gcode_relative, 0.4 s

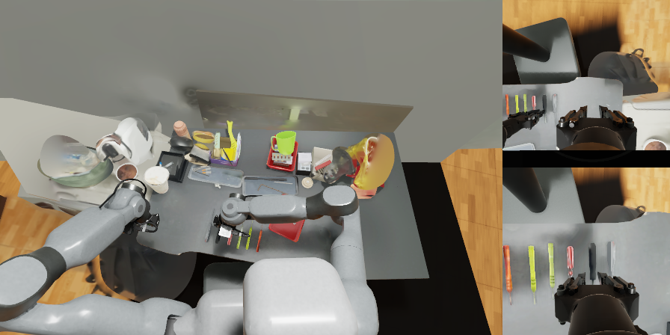R 363 136 32, 4 20 -98, 23 95 20, 28. L 334 369 241, 1 0 -100, 23 97 0, 28. Camera 50 31 1386, 40 -2 -92, -3 -100 1

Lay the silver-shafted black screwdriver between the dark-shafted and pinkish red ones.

T1 G91 G1 X-7.7 Y-75.7 Z50.5 A-2.5 B0.6 C0.3 S29.6
T2 G91 G1 X0.0 Y0.0 Z0.0 A0.0 B0.0 C0.0 S28.6
